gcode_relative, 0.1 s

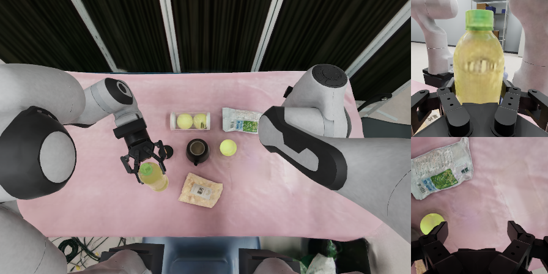R 454 -241 181, 3 2 -100, -39 -92 -2, 85. L 296 158 189, -87 -47 -14, -47 88 0, 60. Camera 152 -12 873, 38 2 -93, 5 -100 0

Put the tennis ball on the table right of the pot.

T1 G91 G1 X0.0 Y0.0 Z0.0 A0.0 B0.0 C0.1 S84.8
T2 G91 G1 X0.0 Y0.0 Z0.0 A0.0 B0.0 C0.0 S20.6
